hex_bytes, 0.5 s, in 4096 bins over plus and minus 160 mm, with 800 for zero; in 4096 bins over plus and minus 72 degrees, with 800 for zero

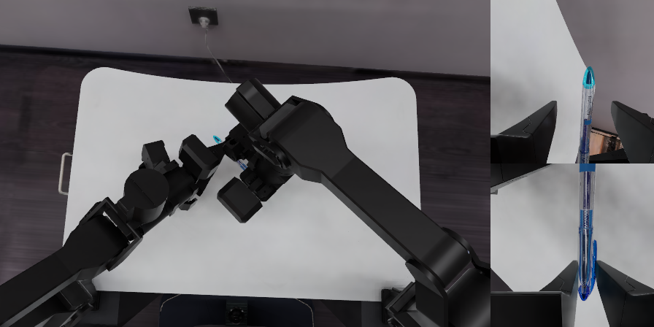R 28 643 71, -20 97 -16, 69 25 68, 11. L -47 641 121, 65 44 62, 33 -90 30, 45. Camera 751, 0 99 16, 100 0 0

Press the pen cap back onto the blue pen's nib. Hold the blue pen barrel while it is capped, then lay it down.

7457CD9626F67DD811FFF8388A83B68008008007BD
